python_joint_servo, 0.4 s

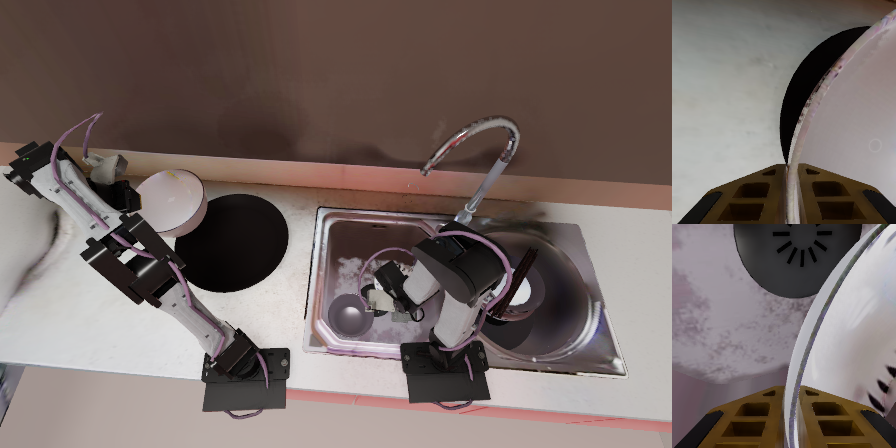R joints 33 101 12 9 15 -52, 169 -173 112, 28 -13 -95, 95 -9 29, 5. L joints 48 113 116 -84 26 41, 319 477 419, 40 -20 -89, 4 -97 23, 5. Camera -163 36 1095, 52 -3 -85, -4 -100 1
right.servo_j([0.578, 1.763, 0.204, 0.161, 0.264, -0.908])
right.gripper.move(0.005)
left.servo_j([0.834, 1.973, 2.019, -1.474, 0.447, 0.710])
left.gripper.move(0.005)

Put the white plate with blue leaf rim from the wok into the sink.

right.servo_j([0.579, 2.167, 0.189, 0.746, 0.284, -0.915])
right.gripper.move(0.000)
left.gripper.move(0.000)
